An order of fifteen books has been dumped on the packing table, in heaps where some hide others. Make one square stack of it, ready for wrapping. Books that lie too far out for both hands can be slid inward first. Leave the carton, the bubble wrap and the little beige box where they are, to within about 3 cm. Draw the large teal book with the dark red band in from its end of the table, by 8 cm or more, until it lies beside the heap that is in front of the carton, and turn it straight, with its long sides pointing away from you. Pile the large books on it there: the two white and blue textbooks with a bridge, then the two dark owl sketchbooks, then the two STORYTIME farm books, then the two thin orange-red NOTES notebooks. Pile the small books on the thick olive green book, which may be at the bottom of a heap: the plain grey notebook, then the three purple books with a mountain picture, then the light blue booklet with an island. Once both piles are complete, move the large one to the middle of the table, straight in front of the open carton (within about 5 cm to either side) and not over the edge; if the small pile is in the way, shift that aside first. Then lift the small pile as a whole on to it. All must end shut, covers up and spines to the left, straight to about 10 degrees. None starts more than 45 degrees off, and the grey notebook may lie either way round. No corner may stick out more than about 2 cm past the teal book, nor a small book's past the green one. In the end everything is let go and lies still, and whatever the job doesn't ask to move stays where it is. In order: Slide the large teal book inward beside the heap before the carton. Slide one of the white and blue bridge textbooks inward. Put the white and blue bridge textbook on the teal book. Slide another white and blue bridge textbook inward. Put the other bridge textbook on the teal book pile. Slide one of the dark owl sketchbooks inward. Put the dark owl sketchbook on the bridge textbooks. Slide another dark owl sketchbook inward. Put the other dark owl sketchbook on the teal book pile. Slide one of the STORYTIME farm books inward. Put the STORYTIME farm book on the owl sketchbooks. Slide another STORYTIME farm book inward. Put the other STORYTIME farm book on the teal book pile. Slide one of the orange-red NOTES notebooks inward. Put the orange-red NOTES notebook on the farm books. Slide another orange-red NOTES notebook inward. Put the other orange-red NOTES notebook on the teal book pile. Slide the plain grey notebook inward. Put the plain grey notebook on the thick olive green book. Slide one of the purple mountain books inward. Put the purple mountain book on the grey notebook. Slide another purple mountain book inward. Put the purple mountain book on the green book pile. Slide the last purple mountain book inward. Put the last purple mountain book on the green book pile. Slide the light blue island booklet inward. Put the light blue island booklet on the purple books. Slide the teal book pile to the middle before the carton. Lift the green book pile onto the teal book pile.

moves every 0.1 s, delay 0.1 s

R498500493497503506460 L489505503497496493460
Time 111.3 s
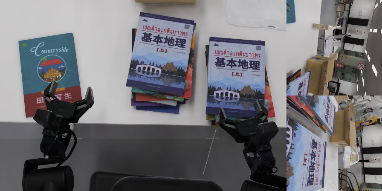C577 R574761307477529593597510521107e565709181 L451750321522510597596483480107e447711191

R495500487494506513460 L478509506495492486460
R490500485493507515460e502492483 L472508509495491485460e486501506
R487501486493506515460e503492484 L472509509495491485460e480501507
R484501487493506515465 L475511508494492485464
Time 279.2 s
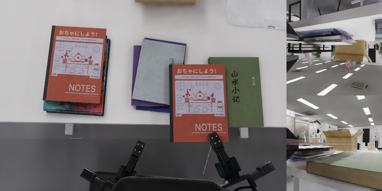C577 R555771281461502592501600499004e590703179 L502772274542500591500400500028e429712203

R477494503
R478494504
R471495506
R461494507
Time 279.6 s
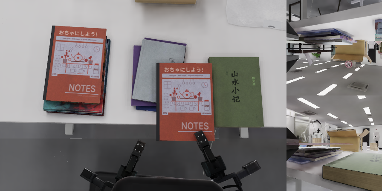C577 R544771282462502592501600498004e584705178 L502772274542500591500400500028e429712203

R477495506
R479500505501501501497
R473505505
R464504506
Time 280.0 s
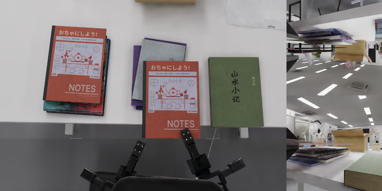C577 R533772284462502593501600499004e578708180 L502772274542500591500400500028e429712203

R479501506e493507513
R493497504e505503510 L503500511
R499496502 L506500519
R500496502 L506499522
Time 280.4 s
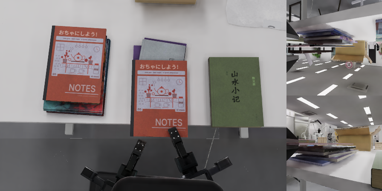C577 R525773285462502593501600498004e574710183 L502773276542500591500400501028e429712204

R501496503 L503499513
R501496503 L502500511
R501497502e508501507 L503501511
R500498501e509501508 L503500511
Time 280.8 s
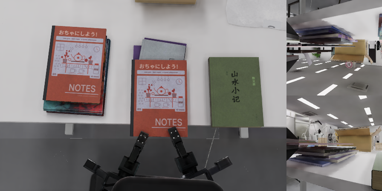C577 R525773285463501593500600499004e575710183 L504772282542500591500400500028e431713207

R498498500 L503500509
L503500509
L502500509
L502501509
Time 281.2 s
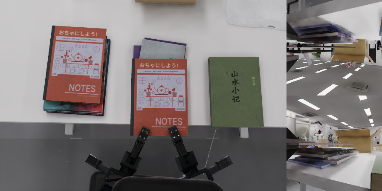C577 R525772285462500593500600500004e577710185 L505772285542500591499400500028e432714209

L502501507
Re506501506 L501500505
Re505501506 L500500502
hold
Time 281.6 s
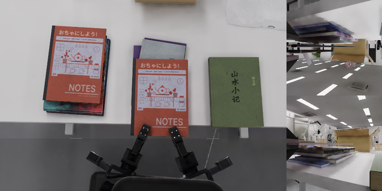C577 R526773285463501593500600499004e578710185 L506772287542500591499400500028e432714210

hold
hold
hold
hold
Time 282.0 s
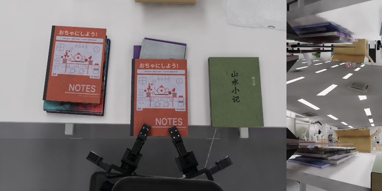C577 R525772285462500593500600500004e578710186 L506772287542500591500400500028e432714210

hold
hold
hold
hold
L500500500501499500471
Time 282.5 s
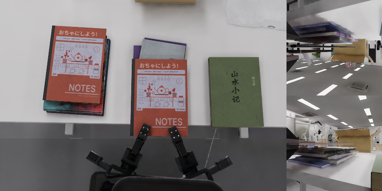C577 R525772285462500593500600500004e578710186 L506772287542500591500400500028e432714210

L500500500501499500471
L501501500500500500484
hold
hold
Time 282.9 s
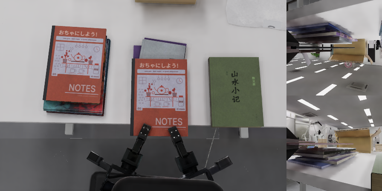C577 R525772285462500593500600500004e579710186 L506772287541500591500400500004e433714210

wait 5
R498501496500499500525
R497501493500497500525
R511501486500497500519
R526501482500499500505
R533502479
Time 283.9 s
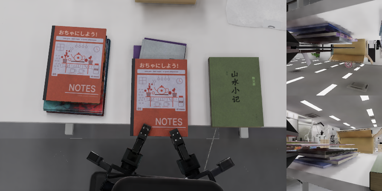C577 R528772282460500592500600500027e581709185 L506773287542500591500400500004e432714210

R520500493497501499500 L487492502
R509499507494502498500 L474484504
R503495512495502499500 L470485504500501500497
R505497511496502498500 L469489503
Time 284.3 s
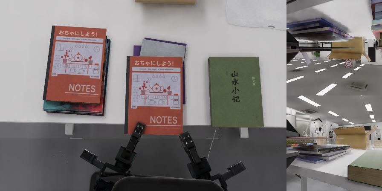C577 R534772281461505592501600495028e587706182 L500769288542499591499400500004e426712210

R506499512495503497500 L465492504
R504497512495503498500 L465494504
R503496512495502499500 L465494505
R504497512494502498500 L464494505500501501496
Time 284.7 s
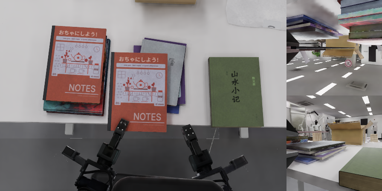C577 R536771286465513593504599487028e588706182 L487765290543499590499400500004e415707210

R505496512495502498500 L465495505
R504496513495503498500 L465496504e480485496
R505497514495503498500 L465496504500501500496e481485496
R503495514496502499500 L464497504
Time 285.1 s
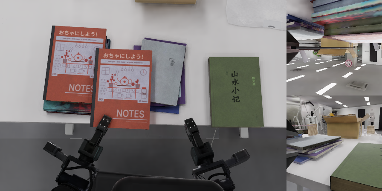C577 R538771291468523592507597478028e589705182 L474763293544499590499400500004e406701211

R504495514495502498500 L463498505
R504495515495503498500 L464499505
R504495515496503498500 L465499505
R503496514495502498500 L464500504500501501496
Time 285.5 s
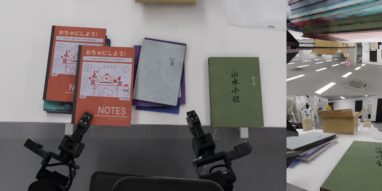C577 R540770297472531591508595470028e589706184 L460763295545499590499400500004e399695212

R504495515495502498500 L463502504
R504494515496503499500 L463503505
R503495514496503499500 L468504504
R502496511496502499500 L472505504500501501496
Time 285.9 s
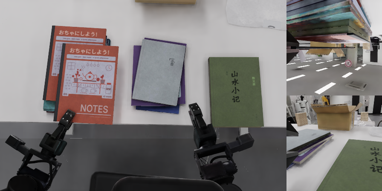C577 R542769302475538589510592463028e589707186 L447763296546500589499400500004e394690214

R502496510498501499500 L477505504
R502497508498501499500 L480504505e501501499
R502498507e494502501 L484503504e502502498
R501497505499501500500e494502499 L488503502
